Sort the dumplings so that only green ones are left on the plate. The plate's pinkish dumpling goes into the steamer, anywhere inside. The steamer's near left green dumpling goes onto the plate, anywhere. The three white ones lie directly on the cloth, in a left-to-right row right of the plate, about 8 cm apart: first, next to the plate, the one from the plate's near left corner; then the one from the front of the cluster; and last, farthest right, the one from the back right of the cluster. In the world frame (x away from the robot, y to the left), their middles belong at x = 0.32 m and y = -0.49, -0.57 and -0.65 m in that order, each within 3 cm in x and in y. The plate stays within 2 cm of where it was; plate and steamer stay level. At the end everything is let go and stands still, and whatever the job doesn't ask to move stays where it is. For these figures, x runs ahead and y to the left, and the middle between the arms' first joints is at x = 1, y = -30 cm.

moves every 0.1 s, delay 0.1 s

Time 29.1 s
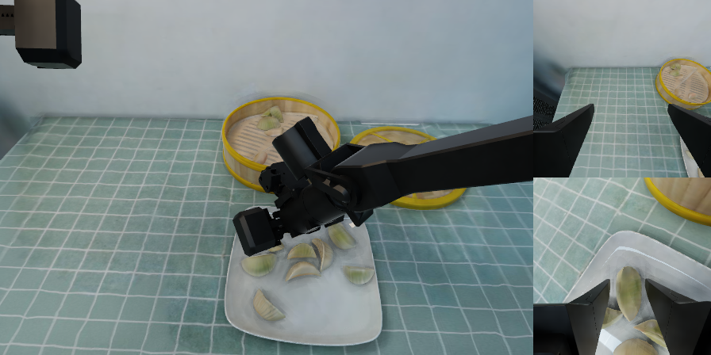C545 R505618333456586527581525552041 L438542337500565576600501499086

R506460486
R504470479
R502487484
R501496495
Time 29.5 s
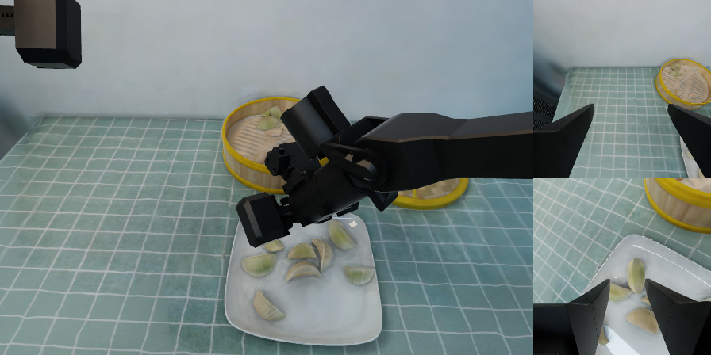C545 R507605327456586527581526553041 L438542337500565576600501499086

hold
hold
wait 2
R498501497499500498500
R496505490496498494500
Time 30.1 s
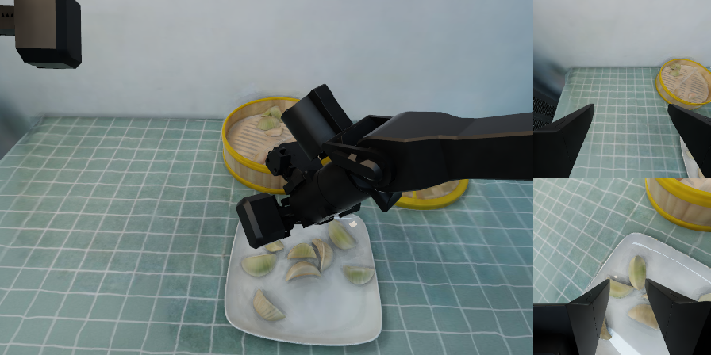C545 R507604326456586527581525552041 L438542337500565576600501499086

R493510480492496490500
R492512472490495485500
R492512465489494482500
R494510462490493480500
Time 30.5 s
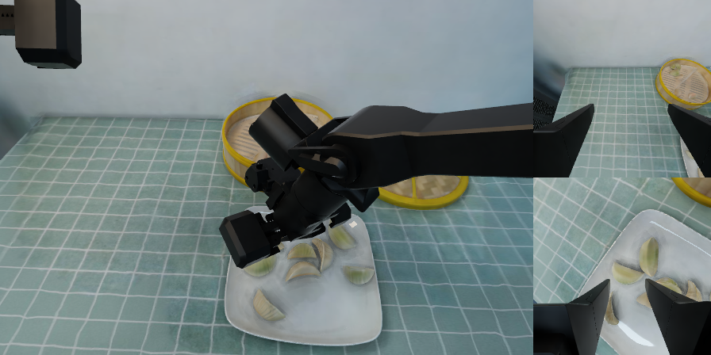C545 R504608318469594515582518555041 L438542337500565576600501499086

R498507462490493479500
R500504466492494481500
R502501474495495485500
R501500484497497491500
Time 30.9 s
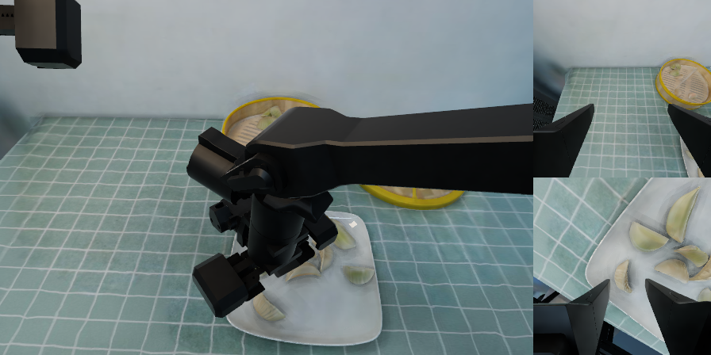C545 R503610303494600500579504561041 L438542337500565576600501499086

R501500494499499496500
hold
hold
hold
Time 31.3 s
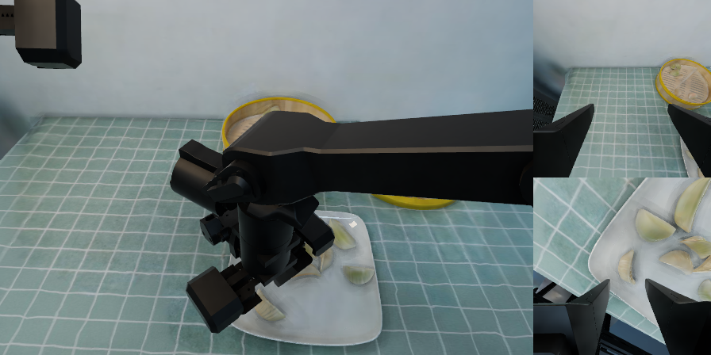C545 R503610301500600499578501563041 L438542337500565576600501499086

hold
R501506500
R501512500500498500500
R500515501
R499515501
R500515501500499500500
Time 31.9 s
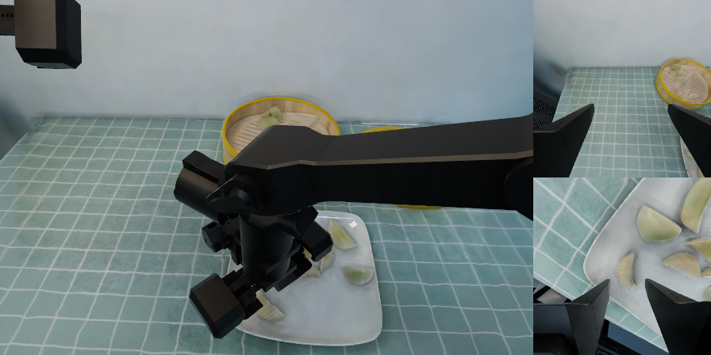C545 R503614301500600499577501564041 L438542337500565576600501499086

R500515501
R499515501500498500500
R500512500
R500507500500499500495
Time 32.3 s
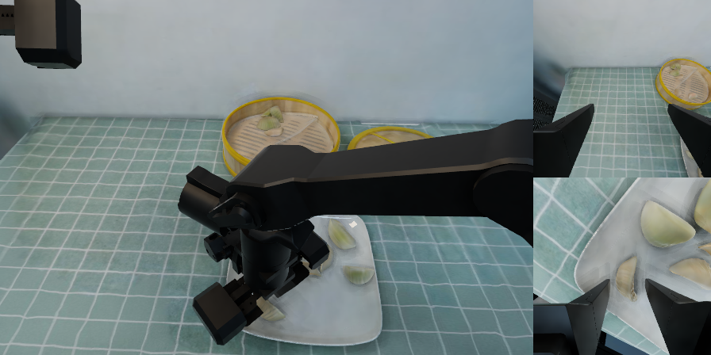C545 R503620301500600499576501565041 L438542337500565576600501499086

R500504500500500500495
R499502500500500500490
R500501500500500500490
R499500501500500500490
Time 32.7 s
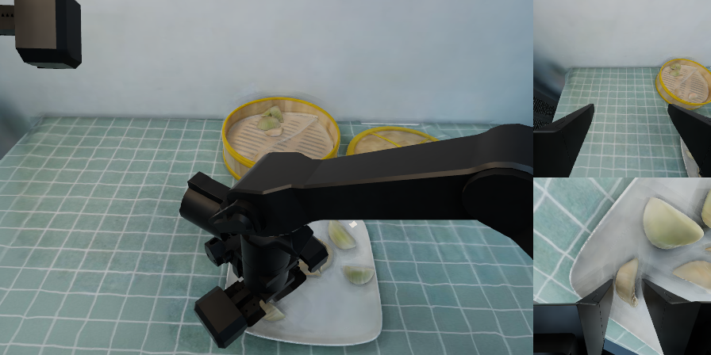C545 R503622301500600499576501565028 L438542337500565576600501499086

R499500500500500500490
R500500500500500500495
R500499500500500501490
R500500500500500500495
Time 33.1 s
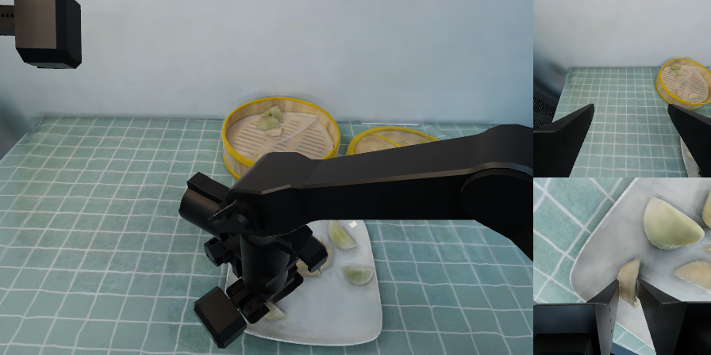C545 R503622301500600499576501565020 L438542337500565576600501499086

R500500500500500500495
R500498500500500500495
R500495500500500500505
R500490500
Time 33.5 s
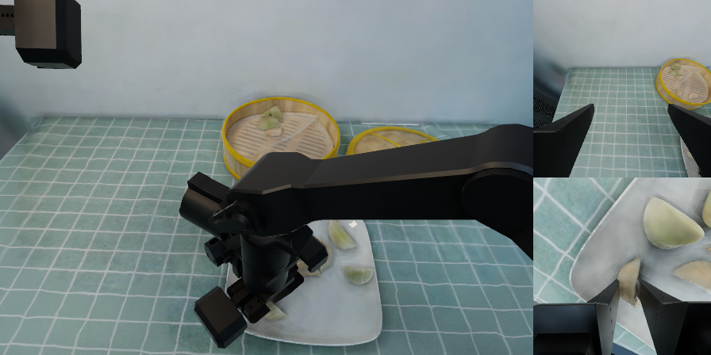C545 R503622301501600498576501565019 L438542337500565576600501499086

R500486500
R500479500
R500473500
R512466505
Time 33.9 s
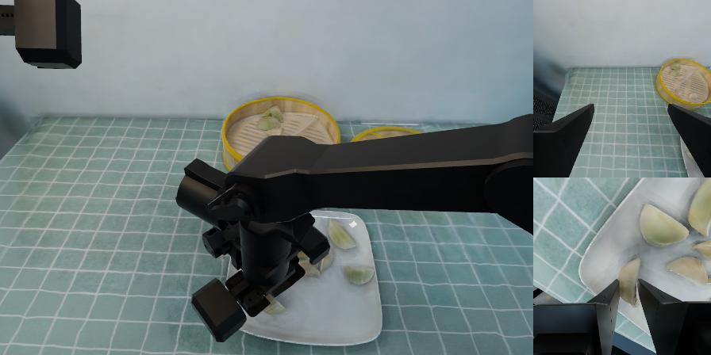C545 R503615301500600499576501565019 L438542337500565576600501499086

R525464510
R533463513
R532463514
R518477508
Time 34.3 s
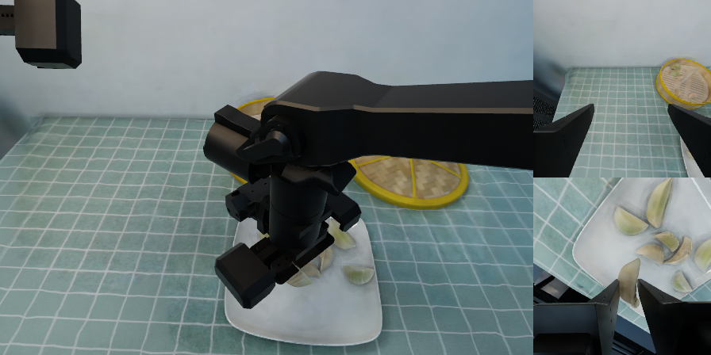C545 R513601305500600498576501565019 L438542337500565576600501499086

R506492502
hold
hold
hold
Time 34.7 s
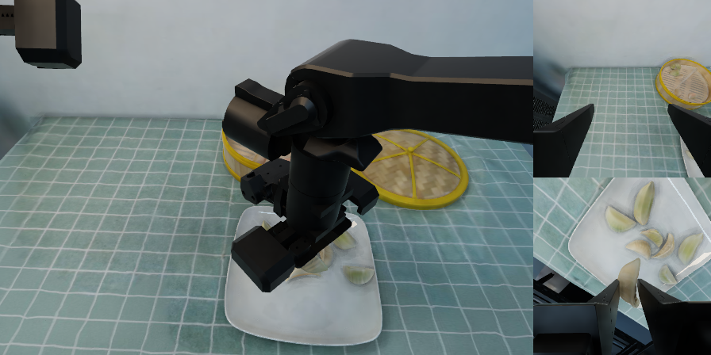C545 R516597306500600499575501566019 L438542337500565576600501499086

hold
R504502504
R515509514500498500500
R531518527501497499500
R546525535501495499500
R558529536500495499500
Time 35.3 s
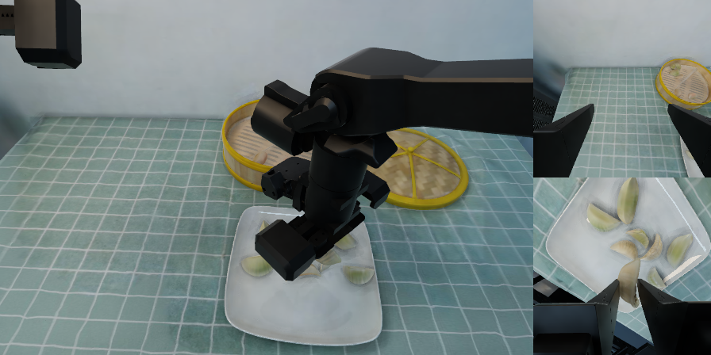C545 R524602313500600498574501567019 L438542337500565576600501499086

R565531531500495499500
R566530524500494500500
R560527515501495500500
R548521508501496500500
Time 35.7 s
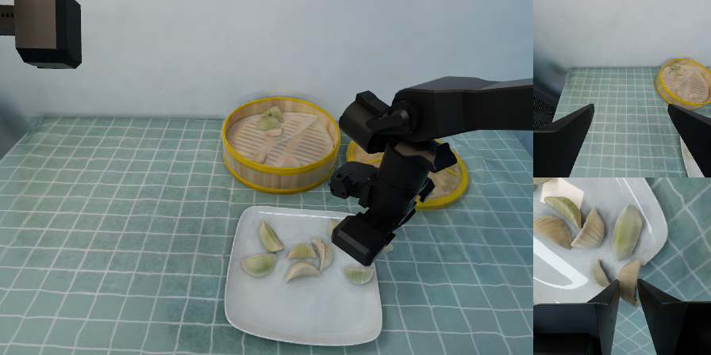C545 R549614324500600498569501572019 L438542337500565576600501499086

R529513503
R512505501
hold
hold
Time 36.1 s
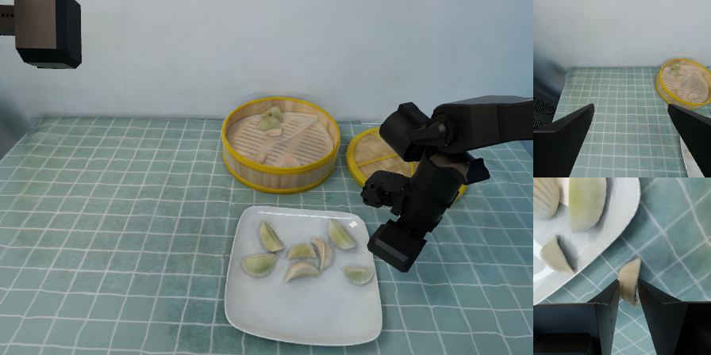C545 R560618325500600498567501574019 L438542337500565576600501499086

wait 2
R499505500
R500512500
R500515500
R500512500
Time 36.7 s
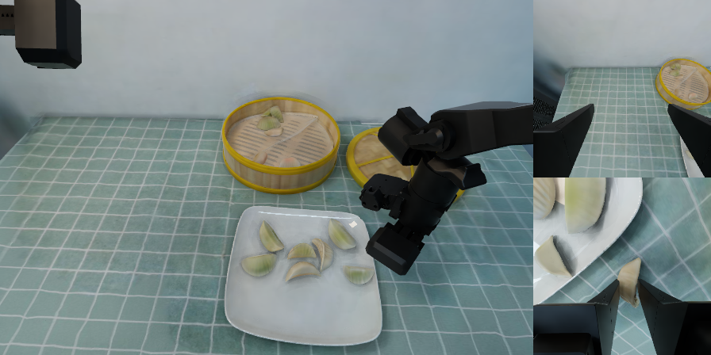C545 R559621325500600499567501574019 L438542337500565576600501499086

R500505500500500500523
R500501500500500500523
R500500500500500500514
hold
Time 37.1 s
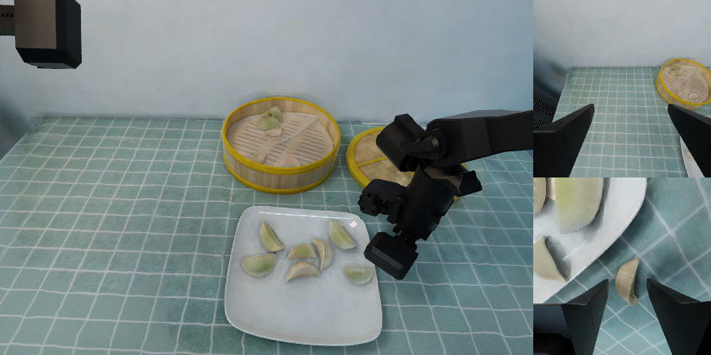C545 R560623325500600499567501574043 L438542337500565576600501499086

hold
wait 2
R500480500
R500460500
R491459498
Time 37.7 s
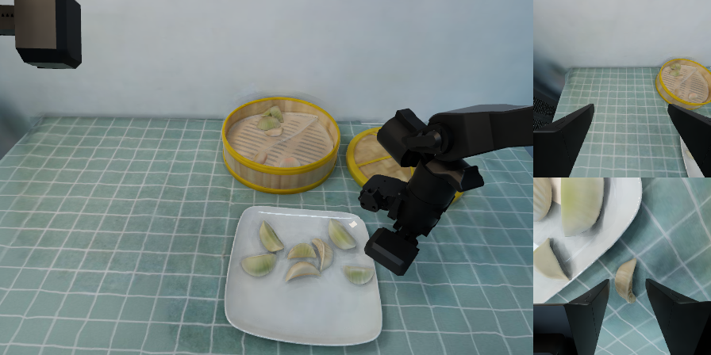C545 R559618325500600499567501574042 L438542337500565576600501499086

R482470495
R486485497
R496495499
hold
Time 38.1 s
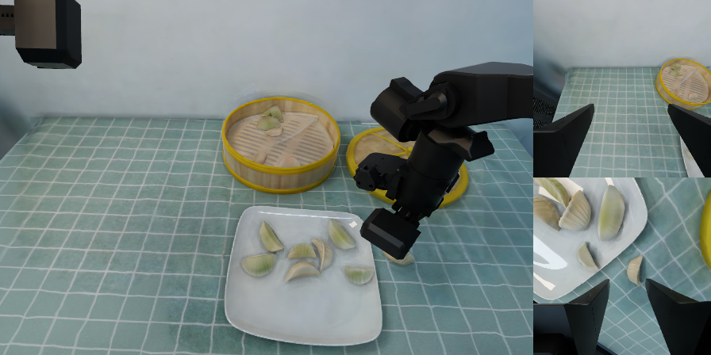C545 R555608324500600499567501574042 L438542337500565576600501499086

hold
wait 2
R497500500500497500500
R491500500500491500500
R481500501500482499500
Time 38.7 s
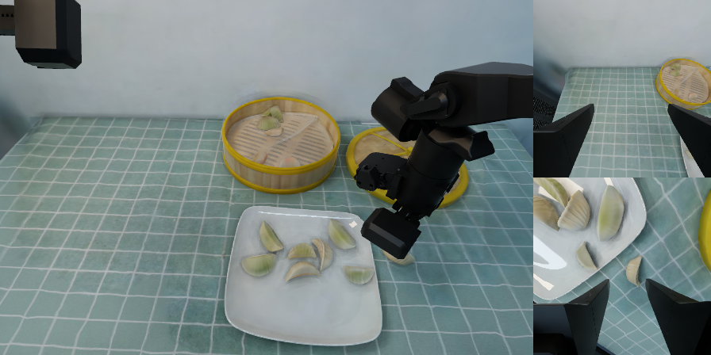C545 R554608324500600499565501576042 L438542337500565576600501499086

R472501499500474499500
R465501497500467499500
R461502495500463499500
R458503492500461499500
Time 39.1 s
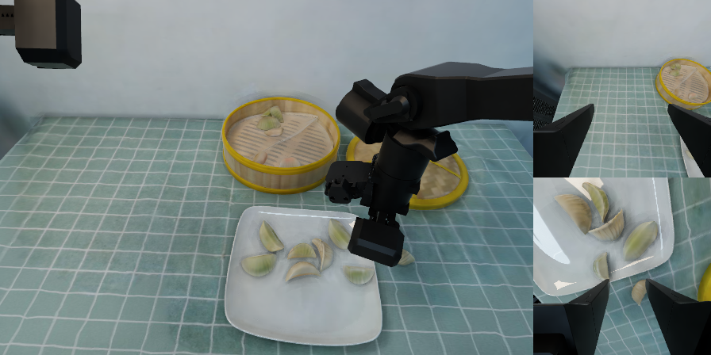C545 R542608323500600498532501595042 L438542337500565576600501499086

R457503489500460500500
R458503488501462500500
R462503487501465500500
R468503487500470499500
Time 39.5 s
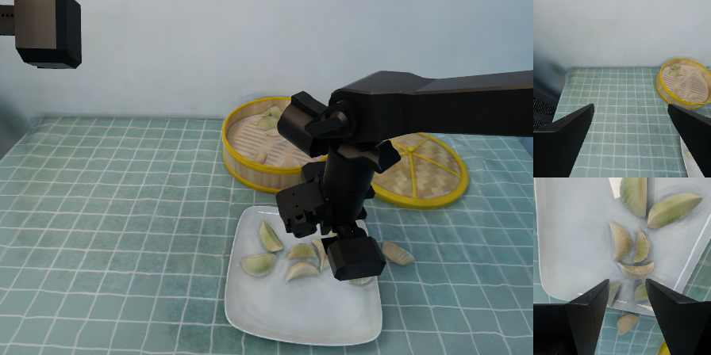C545 R526610318501600499478501598042 L438542337500565576600501499086

R476502489500477499500
R486502494500486499500
R494501498500495500500
R499500500
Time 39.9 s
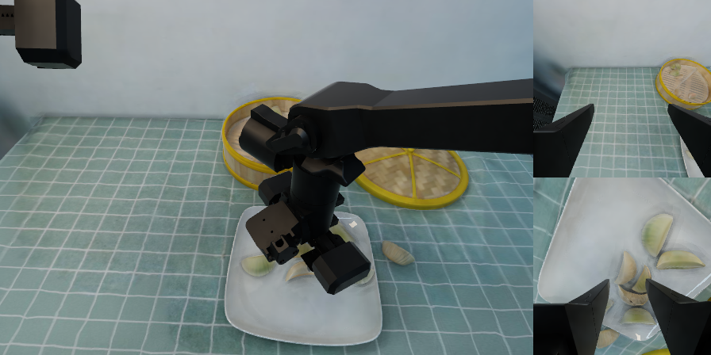C545 R517611315501600499452502588042 L438542337500565576600501499086

hold
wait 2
R501506500
R500512500
R499515499
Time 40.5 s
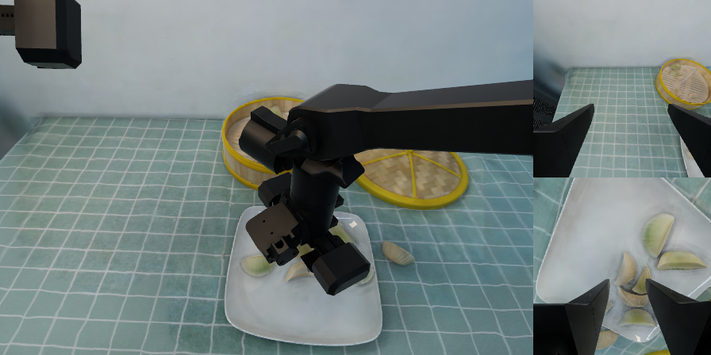C545 R517612315501600499452502588042 L438542337500565576600501499086

R499516499500501500500
R500515500
R499515500500502500500
R499515500
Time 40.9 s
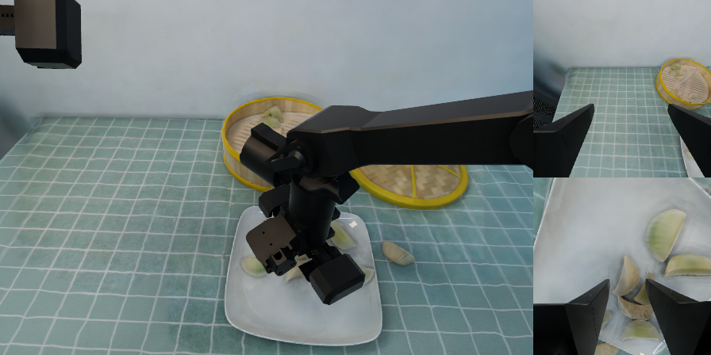C545 R517618314501600499453502588042 L438542337500565576600501499086

R499512499
R500506499500500500495
R500501500500500500495
R499500500500500500490
